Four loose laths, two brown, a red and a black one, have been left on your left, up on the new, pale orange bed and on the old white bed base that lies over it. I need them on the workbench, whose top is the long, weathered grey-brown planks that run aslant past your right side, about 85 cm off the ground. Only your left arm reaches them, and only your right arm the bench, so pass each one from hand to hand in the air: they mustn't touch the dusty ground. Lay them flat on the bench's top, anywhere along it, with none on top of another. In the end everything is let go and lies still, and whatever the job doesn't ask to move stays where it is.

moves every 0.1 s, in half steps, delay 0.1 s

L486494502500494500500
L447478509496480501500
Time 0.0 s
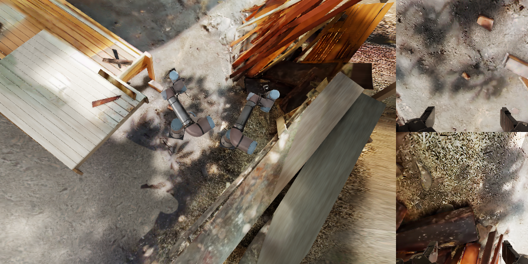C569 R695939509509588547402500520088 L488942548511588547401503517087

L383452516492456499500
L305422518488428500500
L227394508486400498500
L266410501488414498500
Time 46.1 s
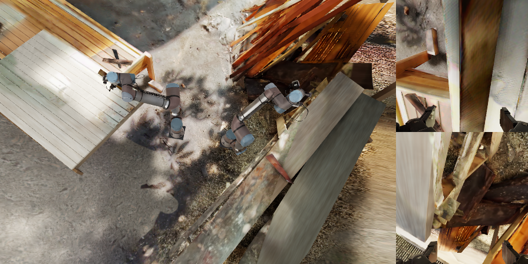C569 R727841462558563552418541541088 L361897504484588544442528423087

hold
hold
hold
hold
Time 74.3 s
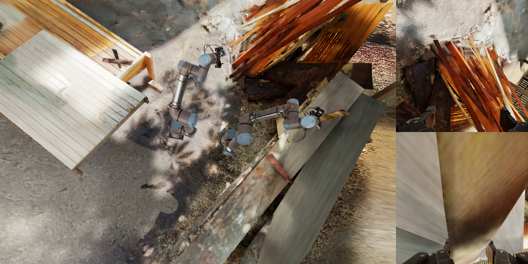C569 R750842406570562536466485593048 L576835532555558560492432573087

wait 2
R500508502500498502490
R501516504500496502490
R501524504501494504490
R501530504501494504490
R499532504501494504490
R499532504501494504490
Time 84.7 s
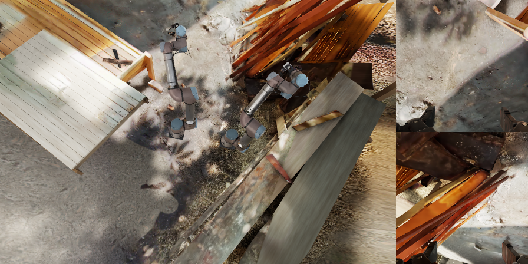C569 R706837517508558581407534485088 L485880621491580559402482509087

L494502503
L496500503
hold
hold
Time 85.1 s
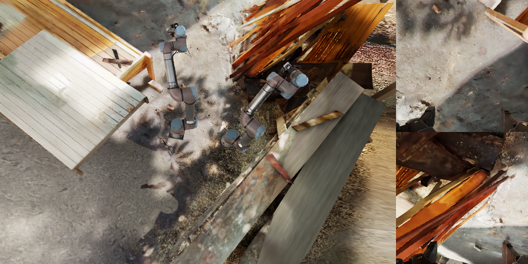C569 R706837517508558581407534485088 L484880621490580559402482507087

hold
L484508504498496498500
L434528519497480494500
L355560535492458489500
L264598548490430483500
L289586540492436485500
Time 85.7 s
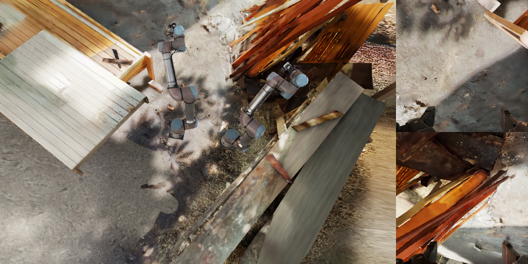C569 R706837517508558581407534485088 L476883624487581557401484500087

L220614533489416481500
L285588521492436485500
L210620506491414481500
L276594498494434487500
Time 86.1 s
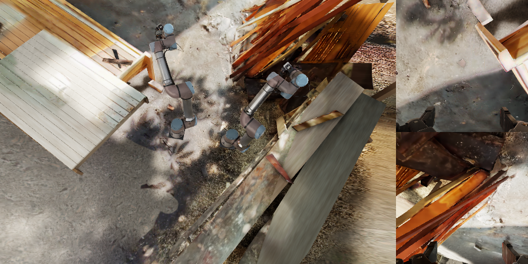C569 R706837517508558581407534485088 L447895628477584548405491470087

L200628475494412483500
L267600475496432486500
L198630445496410484500
L268602452496430488500
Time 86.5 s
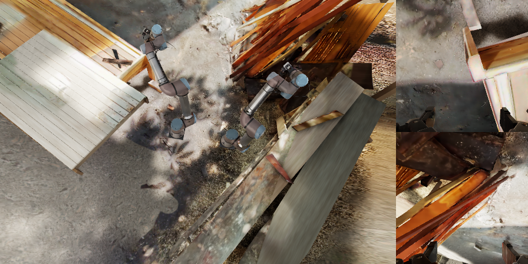C569 R706837517508558581407534485088 L415909627469587537419496442087

L215628419496412486500
L283598432497434490500
L245620403496420488500
L310590422497440492500
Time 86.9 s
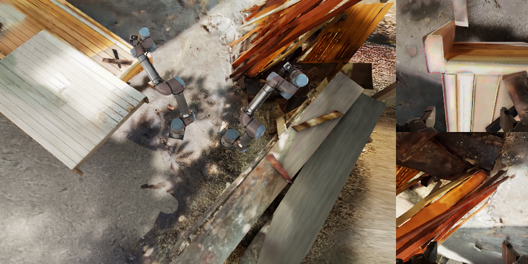C569 R706837517508558581407534485088 L384922620463590524442498419087

L289604401499432492500
L298602394499434492500
L328588402499444494500
L375564426499458496500
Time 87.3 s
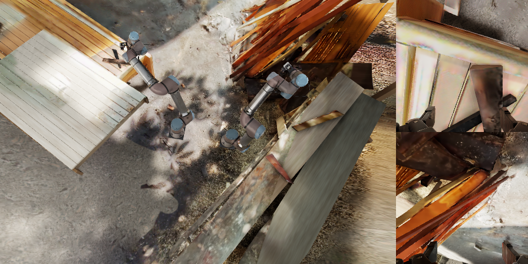C569 R706837517508558581407534485088 L359935609461591513466499406087

L423540452500474498500
L460522475500486498500
L480510488500494498500
L491506495
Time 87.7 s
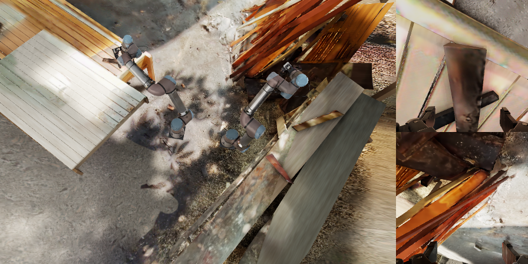C569 R706837517508558581407534485088 L347941602461592507480499402087

L497502496
hold
hold
hold
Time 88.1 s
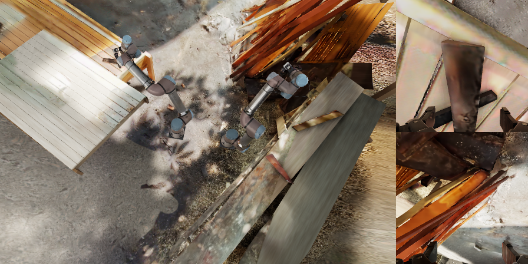C569 R706837517508558581407534485088 L346941601461592507481499402087

hold
L500508502500498500492
L499514504500498500492
L497522504500496500492
L497526504
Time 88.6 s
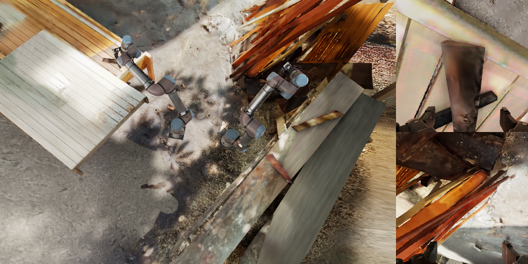C569 R706837517508558581407534485088 L346942601462592507481499402083

L495530505498494500500
L495530507
L495530507500494500500
L497528506
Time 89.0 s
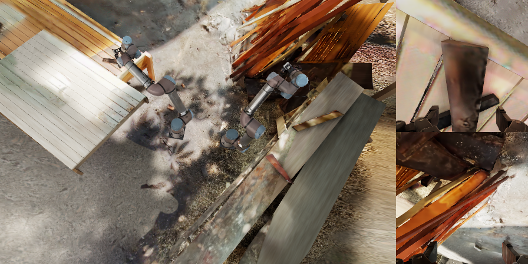C569 R706837517508558581407534485088 L346945601462592506483499401079

L497526504
L499524504
L500522502
L502518502
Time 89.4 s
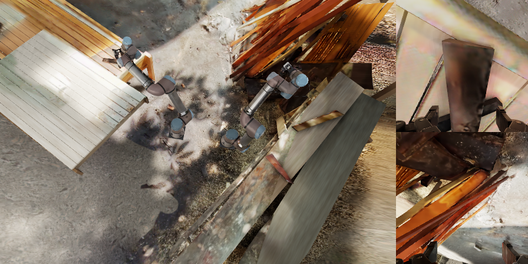C569 R706837517508558581407534485088 L345948602462592505484499401079

L502516502
L504512501
L504510501
L504510501
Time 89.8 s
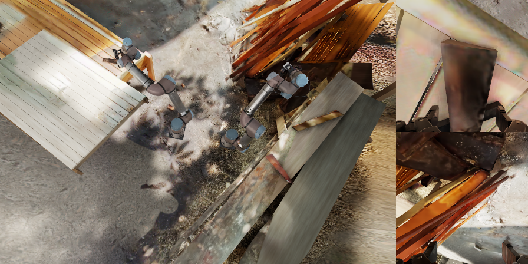C569 R706837517508558581407534485088 L345950602462592505485499401079

L504508499
L502506500
L502506500
L502506500
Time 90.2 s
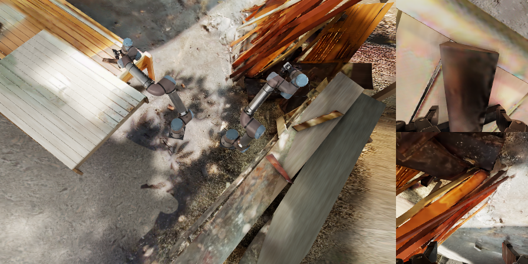C569 R706837517508558581407534485088 L345952602462592505485499401079

L502506500
L502506500
L502504502
L502504502
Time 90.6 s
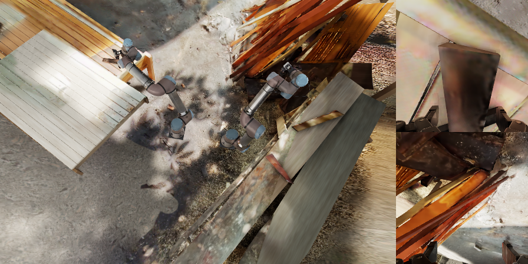C569 R706837517508558581407534485088 L345953602462592505485499401079

L502504502
L504504501
L504506501
L504504499
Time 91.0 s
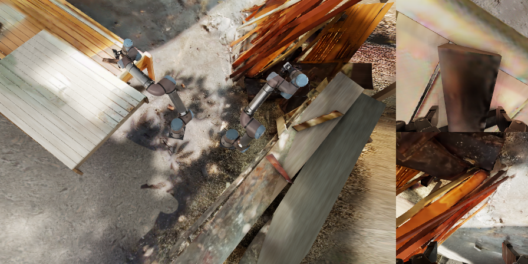C569 R706837517508558581407534485088 L345954602462592505485499401079

hold
hold
hold
hold
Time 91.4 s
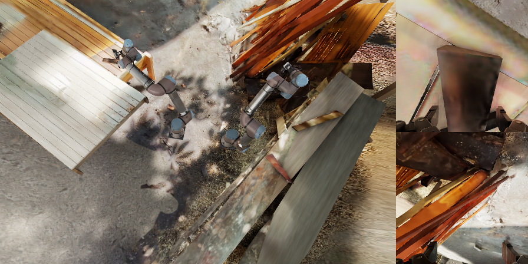C569 R706837517508558581407534485088 L346954602462592505485499401079

hold
hold
hold
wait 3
L500500502498498502460
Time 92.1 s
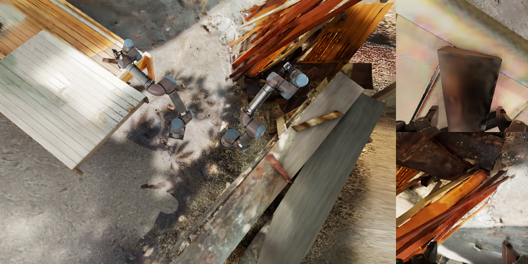C569 R706837517508558581407534485088 L346954602461592505485499401079

L500500502498498502460
L498494502498498502460
L498488502
L500478502500498500460
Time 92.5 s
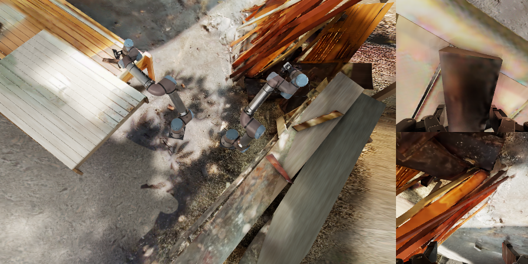C569 R706837517508558581407534485088 L346953602460592505485499401060

L504470499500498500460
L506464499500500500460
L508462499500500500460
L512448498
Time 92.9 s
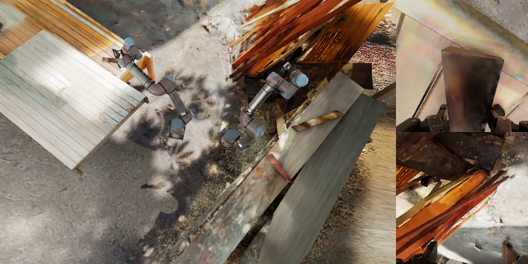C569 R706837517508558581407534485088 L346950602460592504486499401056

L516436498
L514448498
L510462499
L506480499
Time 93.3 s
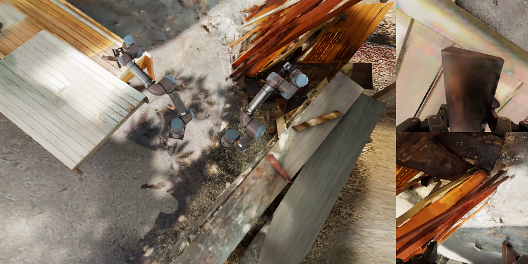C569 R706837517508558581407534485088 L348943602460592505486499401056

L502490500
hold
hold
hold
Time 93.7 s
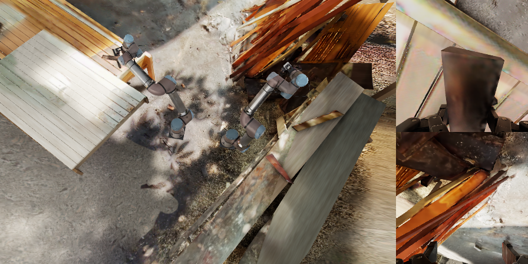C569 R706837517508558581407534485088 L348941602460592505486499401056

hold
hold
L511498509500504498490
L544482528500516500490
L596458556502536500490
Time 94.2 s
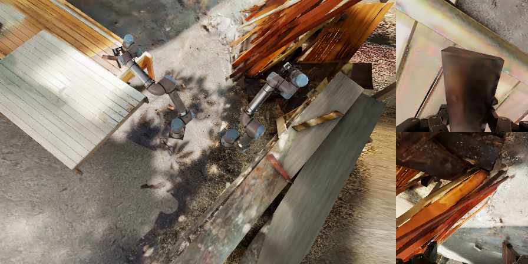C569 R706837517508558581407534485088 L349941602460592505485499401056

L659428588504558501490
L726396609505580505490
L694412591505568505490
L739396597507584507490
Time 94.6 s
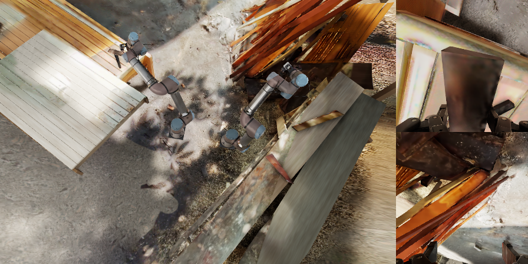C569 R706837517508558581407534485088 L365934611462592513466500406056

L683420569505562505490
L736402574507580509490
L683422552505562507490
L741402555508580511490
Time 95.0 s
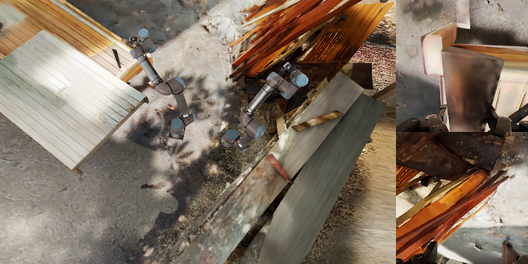C569 R706837517508558581407534485088 L390924621466590527439500421056

L689422537507562509490
L745402536510580513490
L691424523508562511490
L740408516510578515490
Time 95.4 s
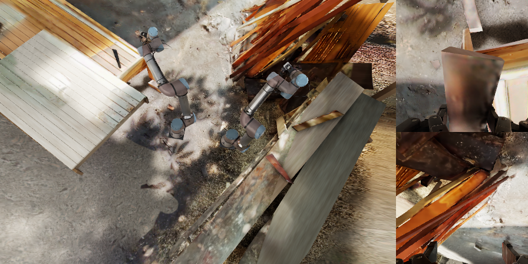C569 R706837517508558581407534485088 L415914627472588538418499442056

L773396502513588519490
L724414498510574515490
L740410486512578517490
L729414476512574517490
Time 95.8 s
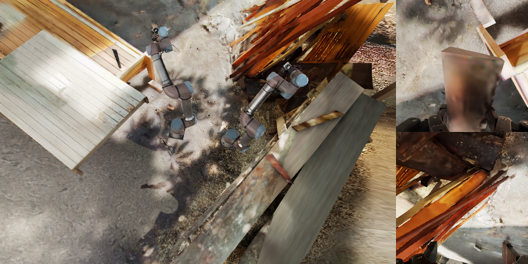C569 R706837517508558581407534485088 L444903629481585550404496471056

L714420470512570517490
L673434469512556513490
L618454476509540509490
L570472483507524505490
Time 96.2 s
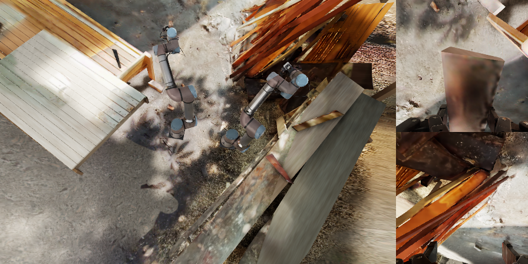C569 R706837517508558581407534485088 L469894626491581557400490499056

L537486491503512504490
L519492493502506502490
L510496497
L506496497
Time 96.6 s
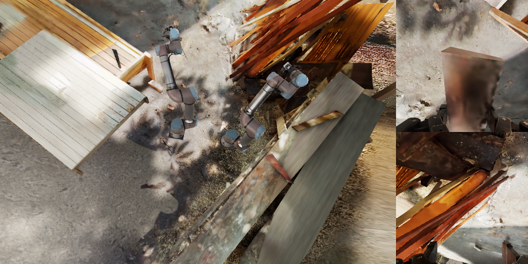C569 R706837517508558581407534485088 L475891625494580559401489506056

L502498498
hold
hold
hold
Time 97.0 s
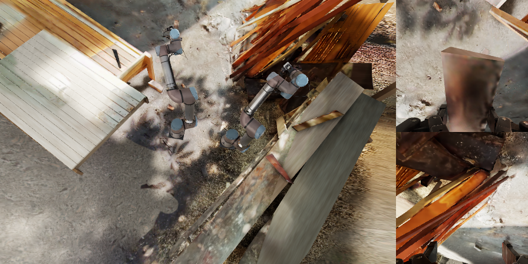C569 R706837517508558581407534485088 L476891624495580560401488507056

L512496498500504500490
L547482488503516504490
L603462472507534509490
L669440447512556515490
L729420417519578522490
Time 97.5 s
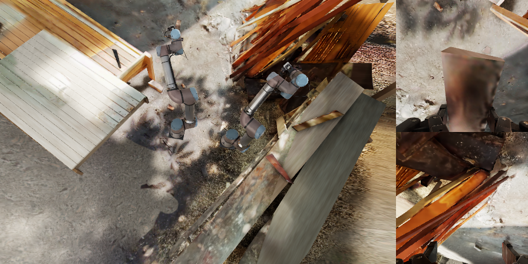C569 R706837517508558581407534485088 L481889623497579561402487512056

L692432428517566518490
L727418399523580521490
L753408368529592524490
L707424386525576521490
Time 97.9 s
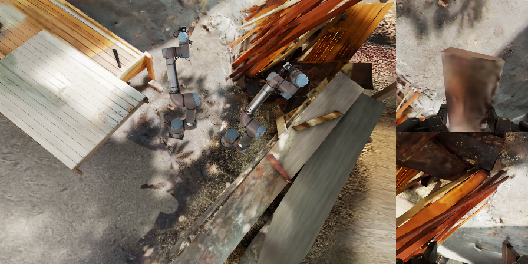C569 R706837517508558581407534485088 L506880614510575566411477539056

L732414350531588524490
L668436383524564517490
L694426347531578522490
L709418313537588523490
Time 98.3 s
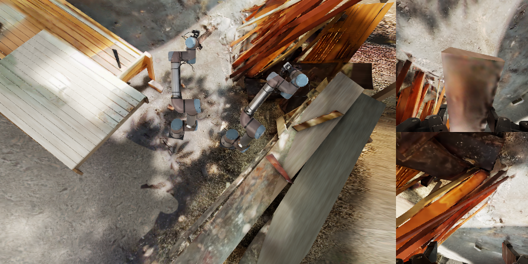C569 R706837517508558581407534485088 L532870598526568568431464563056

L669434342531572520490
L675430315537578521490
L663432303539578521490
L626448342532562516490
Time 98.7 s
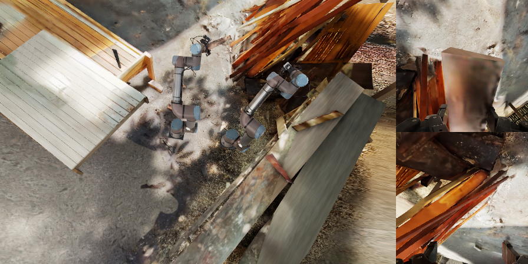C569 R706837517508558581407534485088 L555861578543562566458449575056

L616450339532562514490
L596458354530554512490
L575466381525544509490
L551476415517530506490
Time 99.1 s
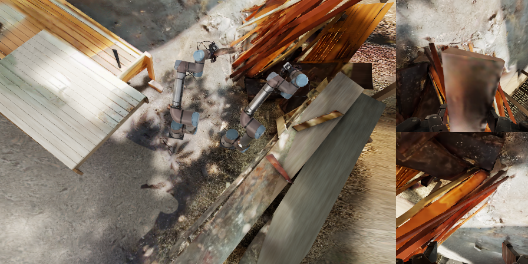C569 R706837517508558581407534485088 L569855558556556561482436575056

L531486447511518505490
L517494474506510501490
L508498487
L503500496
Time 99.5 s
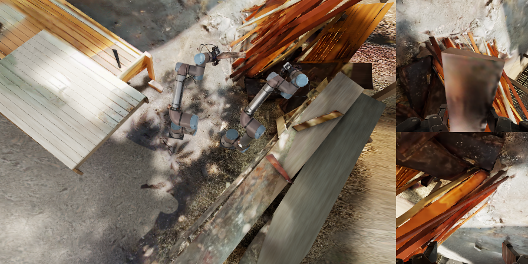C569 R706837517508558581407534485088 L574853550561554559491432572056

hold
hold
hold
R491500507500496498500
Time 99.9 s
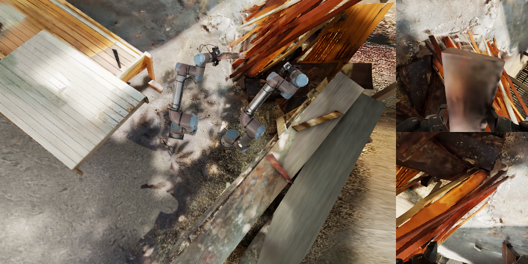C569 R706837517508558581407534485088 L575853549561553558491431572056

R467500527499486496500
R430502554499470490500
R382504584500452484500
R329504610499434476500
R279506626502418469500
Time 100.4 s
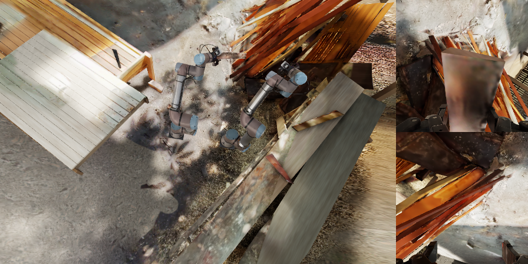C569 R699838522502558581411537475088 L574853549561553558491431572056

R315504599501432476500
R283506597505424473500
R251506588506414471500
R297506565505430475500
